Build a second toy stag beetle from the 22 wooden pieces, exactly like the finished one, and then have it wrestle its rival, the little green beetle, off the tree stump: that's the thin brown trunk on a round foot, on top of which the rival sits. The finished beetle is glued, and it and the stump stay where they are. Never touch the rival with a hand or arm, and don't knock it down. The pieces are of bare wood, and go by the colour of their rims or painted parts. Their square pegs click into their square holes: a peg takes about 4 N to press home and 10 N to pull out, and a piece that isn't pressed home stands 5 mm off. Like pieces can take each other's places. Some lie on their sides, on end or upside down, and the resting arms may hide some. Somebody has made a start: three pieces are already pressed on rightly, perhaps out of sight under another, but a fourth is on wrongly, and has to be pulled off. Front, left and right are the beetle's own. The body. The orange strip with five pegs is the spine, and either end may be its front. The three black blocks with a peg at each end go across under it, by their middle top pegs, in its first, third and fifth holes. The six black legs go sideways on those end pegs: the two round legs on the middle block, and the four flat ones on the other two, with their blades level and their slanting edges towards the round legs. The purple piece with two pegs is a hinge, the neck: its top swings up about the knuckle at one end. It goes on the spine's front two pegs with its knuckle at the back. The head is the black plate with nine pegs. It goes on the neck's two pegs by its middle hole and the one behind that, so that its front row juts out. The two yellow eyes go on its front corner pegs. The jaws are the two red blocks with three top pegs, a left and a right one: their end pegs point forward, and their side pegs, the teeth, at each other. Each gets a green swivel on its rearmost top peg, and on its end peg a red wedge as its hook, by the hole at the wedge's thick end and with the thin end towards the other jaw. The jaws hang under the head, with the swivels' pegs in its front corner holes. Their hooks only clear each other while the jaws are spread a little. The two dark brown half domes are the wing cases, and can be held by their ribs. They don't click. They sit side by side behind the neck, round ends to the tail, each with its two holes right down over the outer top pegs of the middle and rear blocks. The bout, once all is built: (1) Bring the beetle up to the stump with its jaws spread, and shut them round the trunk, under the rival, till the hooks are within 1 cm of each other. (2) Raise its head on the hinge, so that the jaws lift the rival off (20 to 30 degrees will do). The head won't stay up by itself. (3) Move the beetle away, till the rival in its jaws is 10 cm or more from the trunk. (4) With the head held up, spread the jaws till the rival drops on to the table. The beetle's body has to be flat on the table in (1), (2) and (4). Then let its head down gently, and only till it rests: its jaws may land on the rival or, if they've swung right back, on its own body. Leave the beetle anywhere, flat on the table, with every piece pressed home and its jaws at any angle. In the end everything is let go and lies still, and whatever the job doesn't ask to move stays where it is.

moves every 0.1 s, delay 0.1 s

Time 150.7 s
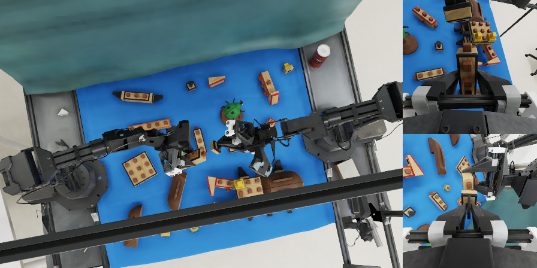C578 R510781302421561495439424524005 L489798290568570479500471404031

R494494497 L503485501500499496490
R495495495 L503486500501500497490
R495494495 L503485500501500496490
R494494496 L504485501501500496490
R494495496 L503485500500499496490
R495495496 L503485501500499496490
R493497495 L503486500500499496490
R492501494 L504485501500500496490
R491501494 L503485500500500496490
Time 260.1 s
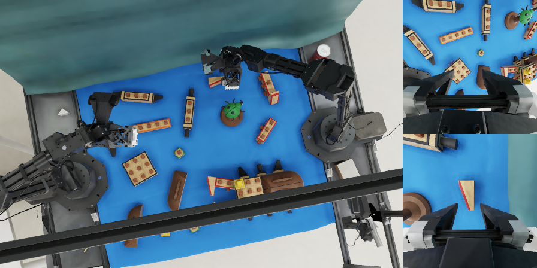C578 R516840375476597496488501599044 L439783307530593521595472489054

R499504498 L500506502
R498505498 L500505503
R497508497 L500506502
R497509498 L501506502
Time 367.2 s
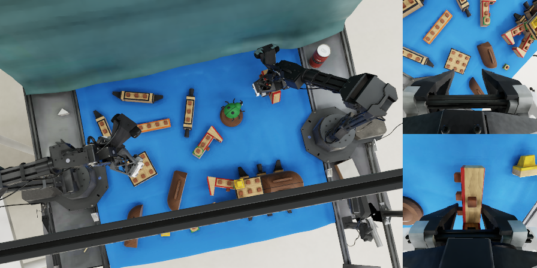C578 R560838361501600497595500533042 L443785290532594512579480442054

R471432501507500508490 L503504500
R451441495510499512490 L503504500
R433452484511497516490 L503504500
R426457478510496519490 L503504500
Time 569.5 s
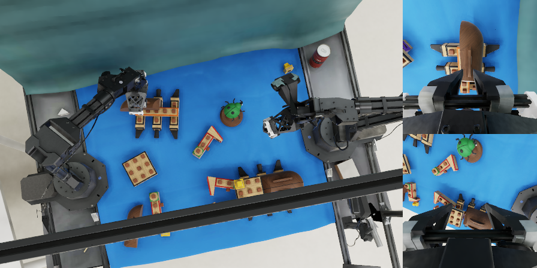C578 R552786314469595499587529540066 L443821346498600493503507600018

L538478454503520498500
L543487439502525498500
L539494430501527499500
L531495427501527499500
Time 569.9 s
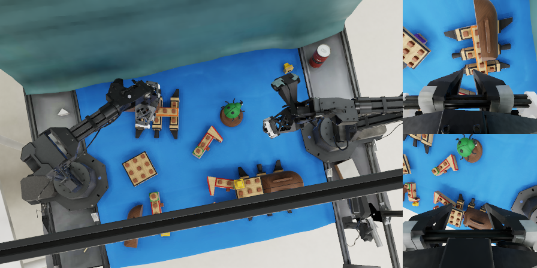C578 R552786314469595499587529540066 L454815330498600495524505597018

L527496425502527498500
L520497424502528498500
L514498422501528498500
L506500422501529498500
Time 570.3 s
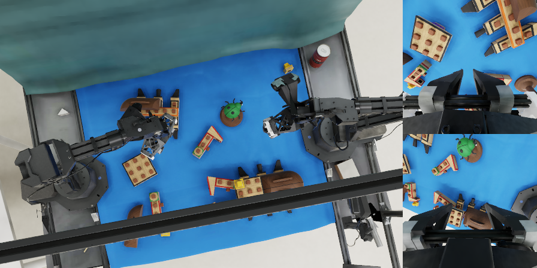C578 R552786314469595499587529540066 L463814304497600497554504584018

L500500422501529498500
L492500422501529498500
L486502422500530499500
L478502424500531499500
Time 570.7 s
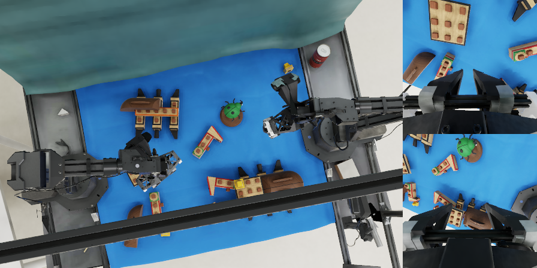C578 R552786314469595499587529540066 L462815276497600498580503560018

L473502427500532498500
L466503432500531498500
L461505436500531498500
L459506446500529499500
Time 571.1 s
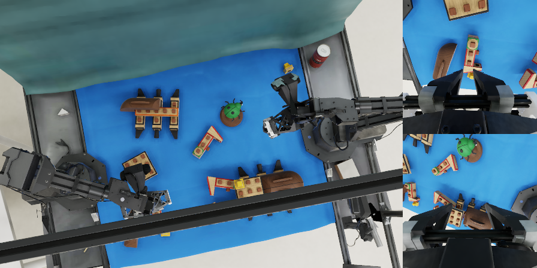C578 R552786314469595499587529540066 L451816251498600499596502527019

L458507452500527499500
L466512467500521499500
L472517475500517499500
L485521487500510499500
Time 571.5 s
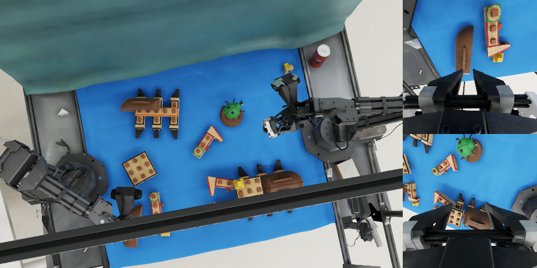C578 R552786314469595499587529540066 L438819236499600499600501498019

L493524494501505500500
L499516498
L499510500
L499505500
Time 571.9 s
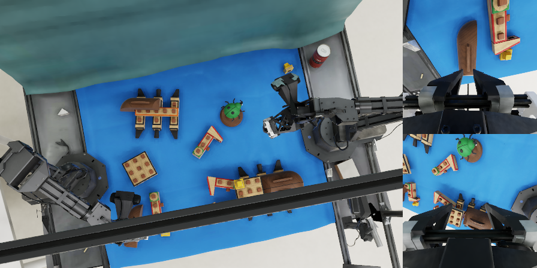C578 R552786314469595499587529540066 L435825234499600499600501493019

L499503499
L499503499
L499503499
L499503499
L499503499
L499503499
L499503499
L499503499
L499503499
L498503500
L499503499
L500502499
L500502499
L500503498
L499503499
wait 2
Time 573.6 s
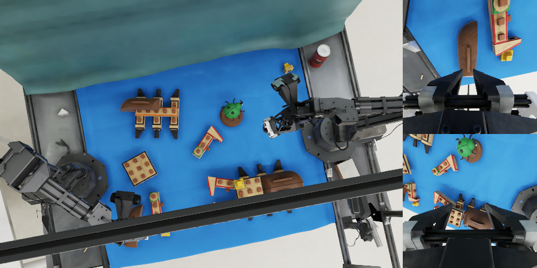C578 R552786314469595499587529540066 L435825234499600500600501492019

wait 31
L499503500
L500504499
L499505500
L498506500
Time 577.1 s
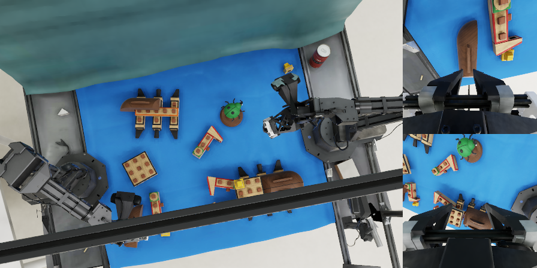C578 R552786314469595499587529540066 L435826234499600500600501492019

L497507499
L497506499
L498507500
L498509501500499500500
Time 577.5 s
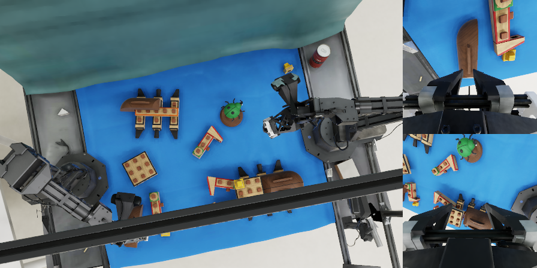C578 R552786314469595499587529540066 L435828233499600500600501491019

L499508501
L498509501
L498508501
L498508501
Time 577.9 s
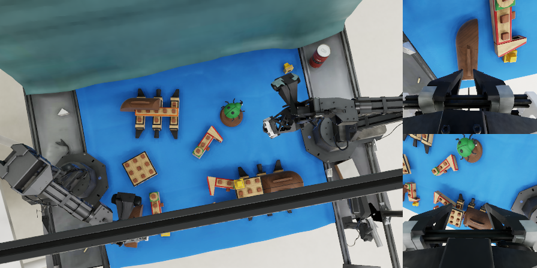C578 R552786314469595499587529540066 L435831233500600499600500491019

L499508501
L499508500
L499507500
L499506501
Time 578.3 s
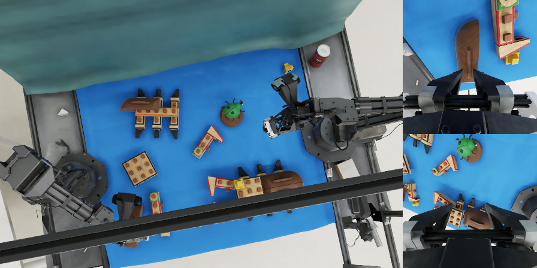C578 R552786314469595499587529540066 L435833233500600499600500491019

L498506501
L498504501
L498502501
L498502501
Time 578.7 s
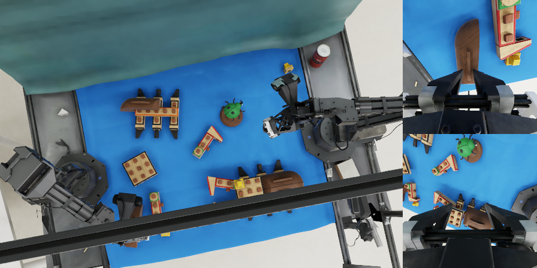C578 R552786314469595499587529540066 L435834233500600499600500491019

L498502501
L498502501
L498501501
L498502501
hold
L498501501
L498501501
L497501501
L498501501
L498501501
L498501501
hold
L498501502
hold
L498501501
hold
hold
hold
L498501501
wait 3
L500500500499499500482
L500500500499499500482
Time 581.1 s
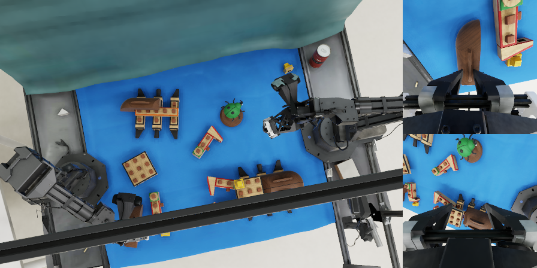C578 R552786314469595499587529540066 L435835233499600500600501492013

L500499500500500500492
L500499500500500500494
L500499500500500500494
L500499500499500500494
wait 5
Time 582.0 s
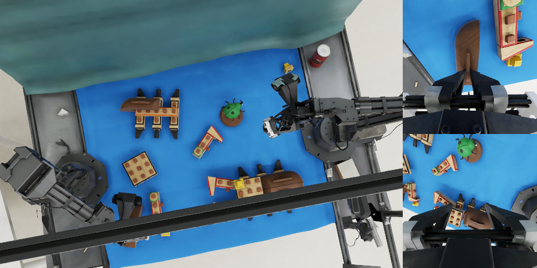C578 R552786314469595499587529540066 L435835233500600499600500492007

hold
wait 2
L501488499
L501478499
L502462498
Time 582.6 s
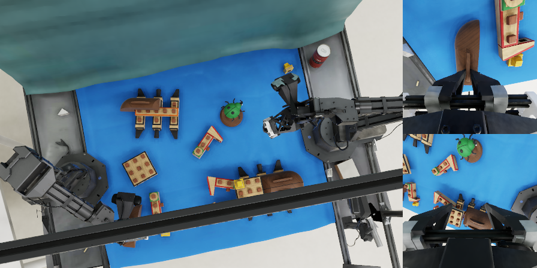C578 R552786314469595499587529540066 L434834234498600499600502492007

L505451497
L505438497
L506430497
L508423497494500491494
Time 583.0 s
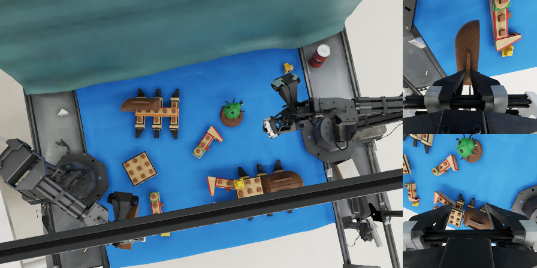C578 R552786314469595499587529540066 L434815233498600499600502491007

L510420497489500484494
L523428511486491478494
L532439526486483477494
L540457547491473481494
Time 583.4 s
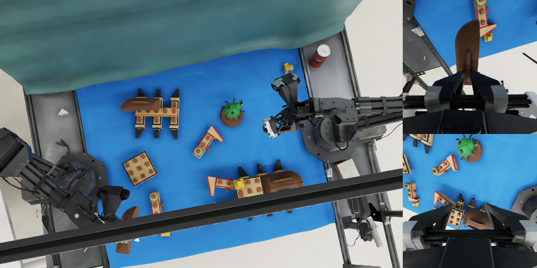C578 R552786314469595499587529540066 L438794234515598487599485497007

L542470559494468486494
L536480569497466490494
L531484573498465492494
L521488575499466494494
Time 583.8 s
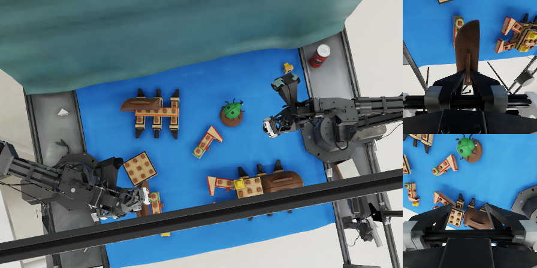C578 R552786314469595499587529540066 L450785255534594490589472535007

L514490578500465496494
L504492579500465497494
L498493579500465498494
L490494578500465498494
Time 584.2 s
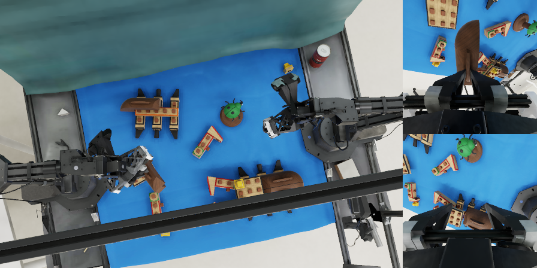C578 R552786314469595499587529540066 L453784282537593505566470569007

L485495577500465499494
L479498575499465500494
L473501574498466502494
L471508572495467506494
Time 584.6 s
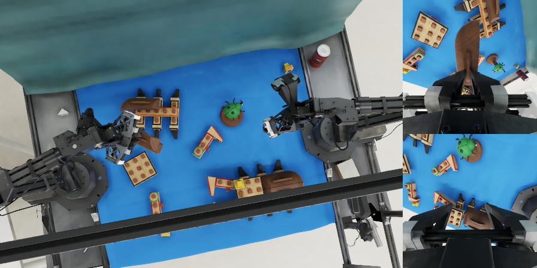C578 R552786314469595499587529540066 L446784308532593518531472591007

L472513570492469508494
L490530556486479513494
L507543542482488517494
L516552524484496515494
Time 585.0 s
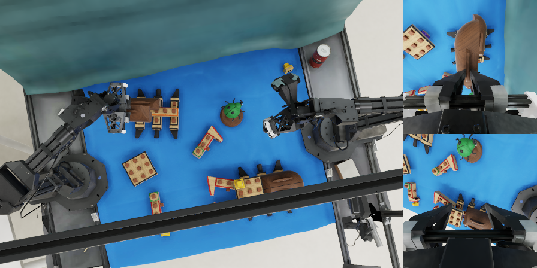C578 R552786314469595499587529540066 L439793330513598513502486599007

L514552515488499510494
L509545508494500505494
L506541505
L503535501
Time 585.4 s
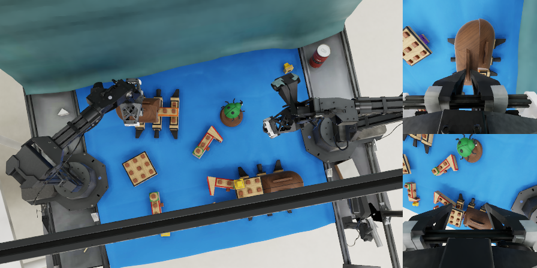C578 R552786314469595499587529540066 L442811335502600499501501600007

L502529501
L501516500
L501507500
L501502500
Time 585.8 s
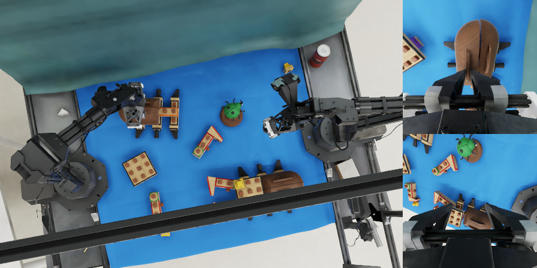C578 R552786314469595499587529540066 L442819335502600499500501600007

hold
L502499501
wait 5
L501499501
hold
hold
hold
L501498501
hold
L500502502
L500504504502500500494
L501506504
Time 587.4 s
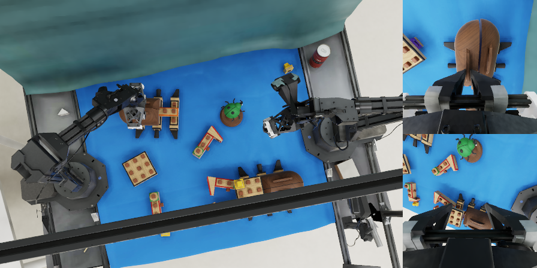C578 R552786314469595499587529540066 L443820335501600499501501600007

L501507503502500501494
L500508500
L499508498
L499507499
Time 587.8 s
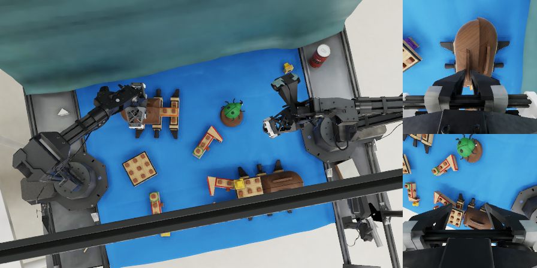C578 R552786314469595499587529540066 L443822336501600502502498600007

L498508499
L498508499
L498507499
L498508498
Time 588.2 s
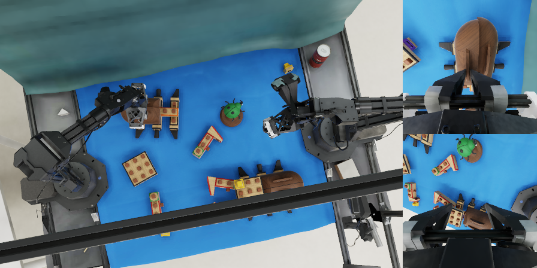C578 R552786314469595499587529540066 L444823336501600502502498600007

L500500500500500500494
hold
L500499500
hold
L502501498498502501494
L504501495495503503494
L503503495495503503494
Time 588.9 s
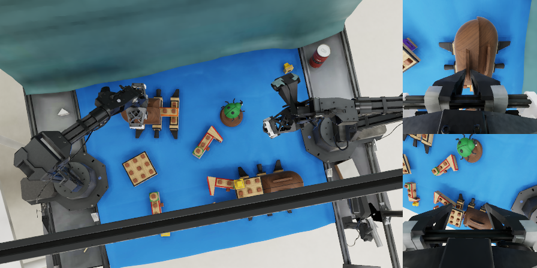C578 R552786314469595499587529540066 L444823336500600501503499600007

L503502496497502501494
L501503497
L501503497
L501502499
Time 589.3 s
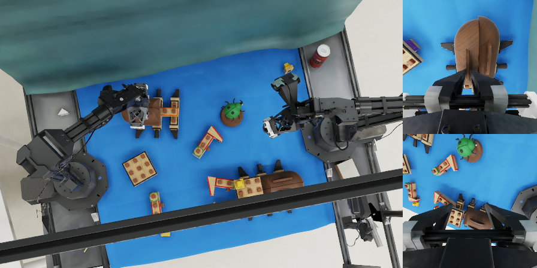C578 R552786314469595499587529540066 L444823336498600499505501600007

L501502500
L497501499500500499494
L492501498
L494500499
L495501501
L499501501
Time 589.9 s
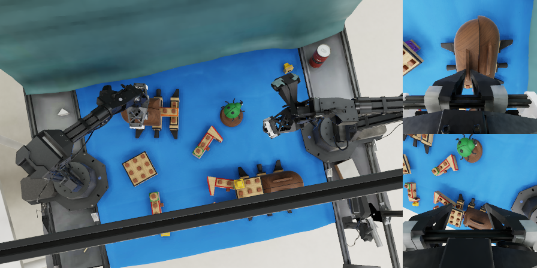C578 R552786314469595499587529540066 L444823335499600499506501600007

L503501501499499501494
L502500502
L502500503
L496501502
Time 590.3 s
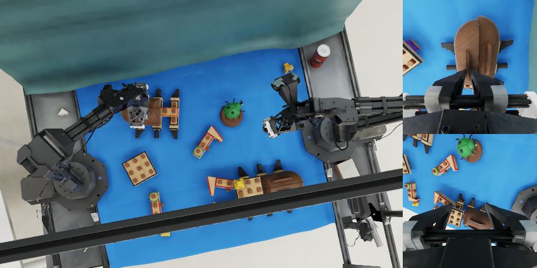C578 R552786314469595499587529540066 L444823336498600498506502600007

L492500502
L493501500
L493501503
L494502504
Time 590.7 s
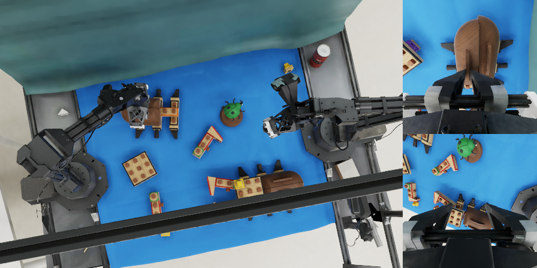C578 R552786314469595499587529540066 L444823336499600498506502600007

L497502504
L501500504
L503499504
L500500502
L497500499
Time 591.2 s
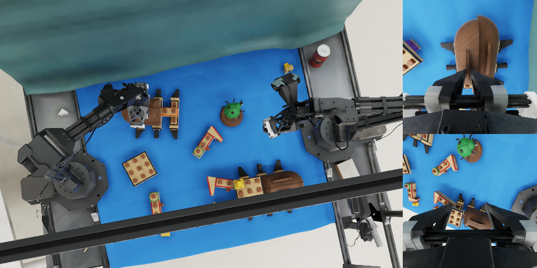C578 R552786314469595499587529540066 L444823336498600498506503600007

L495500498
L496500498
L497500499
L497500499
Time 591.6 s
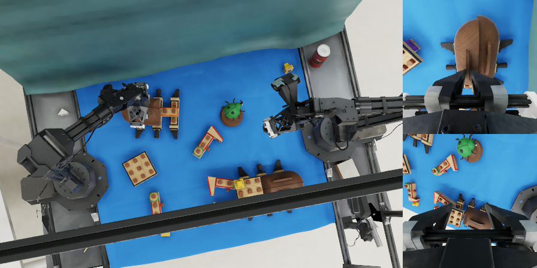C578 R552786314469595499587529540066 L444823336499600498506502600007

L496501498
L500500500
L500500500
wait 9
L499503499
L499506499499501501494
L498507499
L500500500500500500494
L500500500
L500499499
hold
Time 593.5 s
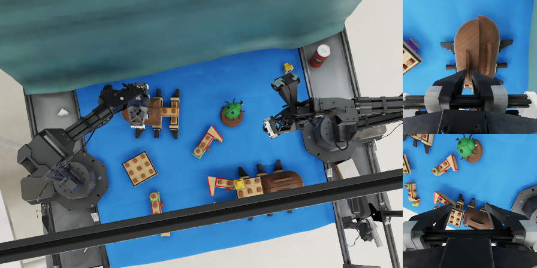C578 R552786314469595499587529540066 L445824336499600498505502600007

L498501499499500497494
L496505498498500494494
L496505498498500494494
L496505498499500497494
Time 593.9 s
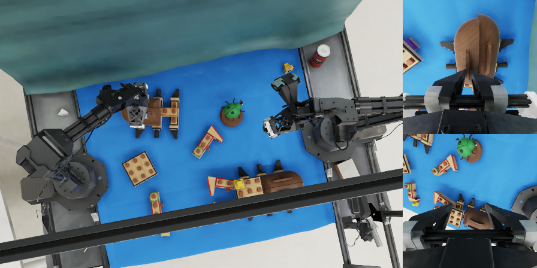C578 R552786314469595499587529540066 L445824336502600498505502600007

L497504498
L497503499498500501494
L497503500
L498502501
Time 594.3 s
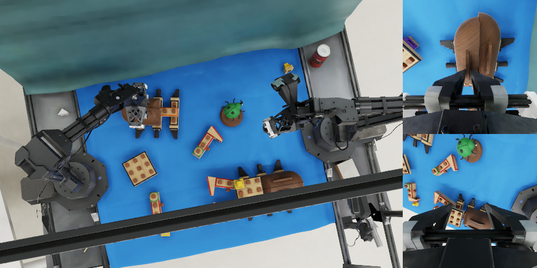C578 R552786314469595499587529540066 L445824336504600497505503600007

L494501500
L489501500500500500494
L489502500
L491500503
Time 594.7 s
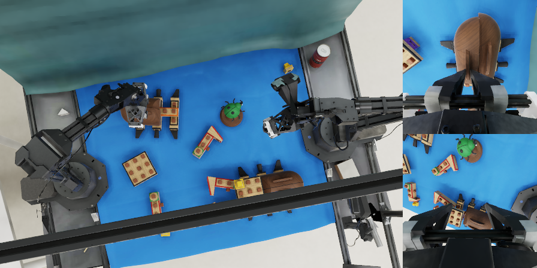C578 R552786314469595499587529540066 L444824336504600497505503600007

L500502502
L507503501499500500494
L507504500
L504505500
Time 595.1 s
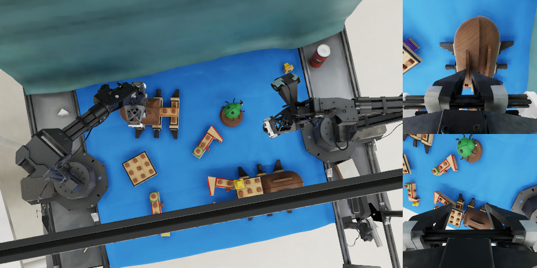C578 R552786314469595499587529540066 L443825337503600496505504600007

L498503500
L492503500
L492503500
L494502500
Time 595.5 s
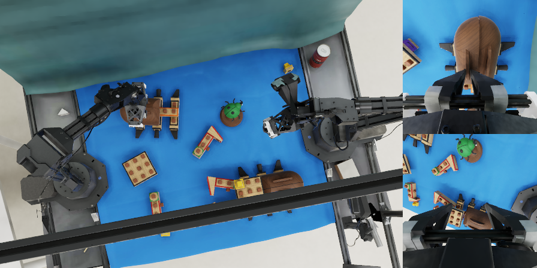C578 R552786314469595499587529540066 L443826337504600496504504600007

L496502501
L500503502
L503504501
L505506501
L505504502
L504502498
